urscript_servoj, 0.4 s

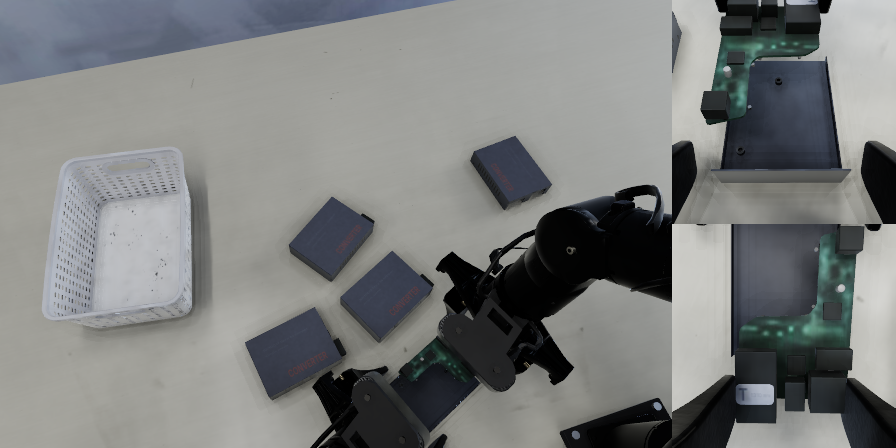R joints 24 84 -33 21 47 -108, 166 -170 55, -8 19 -98, 90 43 1, 56. L joints -80 108 -31 -20 -37 7, 117 -75 26, 34 -72 -60, -91 -42 -1, 89. Camera 66 21 620, 45 -12 -88, -25 -97 0
servoj([0.4222, 1.4685, -0.5810, 0.3696, 0.8184, -1.8825]) # right
rq_move(112) # right
servoj([-1.4047, 1.8863, -0.5434, -0.3522, -0.6385, 0.1217]) # left
rq_move(27) # left

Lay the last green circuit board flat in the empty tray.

servoj([0.4193, 1.4767, -0.5680, 0.3763, 0.8228, -1.8922]) # right
rq_move(139) # right
rq_move(24) # left
